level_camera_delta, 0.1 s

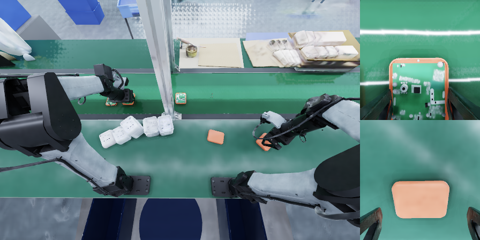R 411 504 146, 0 100 0, 79 0 61, 94. L -305 539 386, 4 91 40, 100 -4 -1, 61. Camera 554, -1 91 42, 100 1 0

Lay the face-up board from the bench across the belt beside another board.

R502507494498500500501 L501500500500498504485
